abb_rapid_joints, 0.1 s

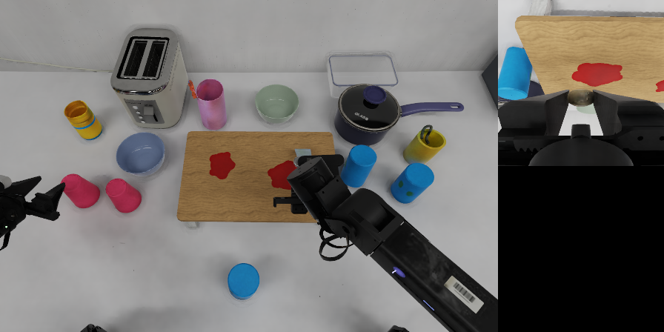R joints 40 82 78 -57 21 34, 304 -135 184, 57 1 -82, -1 100 1, 28. L joints 43 71 56 -32 48 38, 318 422 197, 84 -23 -49, 26 97 -1, 55. Camera 43 -12 789, 47 1 -88, 1 -100 -1
T_ROB_R: MoveAbsJ [40.3,81.8,78.0,-57.5,21.4,33.8], vmax, fine, tool0;
T_ROB_R: g_MoveTo 27.8;
T_ROB_L: MoveAbsJ [43.5,71.4,55.9,-31.6,48.2,38.1], vmax, fine, tool0;
T_ROB_L: g_MoveTo 55.4;

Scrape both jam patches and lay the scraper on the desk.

T_ROB_R: MoveAbsJ [40.4,82.0,78.1,-57.7,21.6,33.9], vmax, fine, tool0;
T_ROB_R: g_MoveTo 0.0;
T_ROB_L: g_MoveTo 56.2;
